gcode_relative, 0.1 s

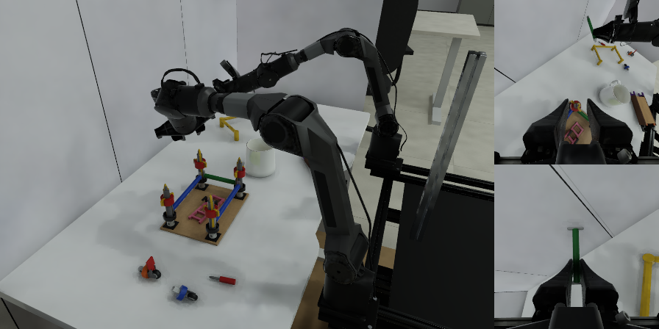R 558 -165 144, 86 25 -45, -16 -70 -70, 11. L 446 128 189, 27 -63 -73, -75 -61 26, 31. Camera -31 842 643, 34 -77 -55, -91 -41 0

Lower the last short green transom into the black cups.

T1 G91 G1 X-5.1 Y13.2 Z4.7 A2.3 B-0.7 C1.0 S0.0
T2 G91 G1 X1.2 Y-5.1 Z4.6 A-1.1 B1.3 C1.9 S32.5
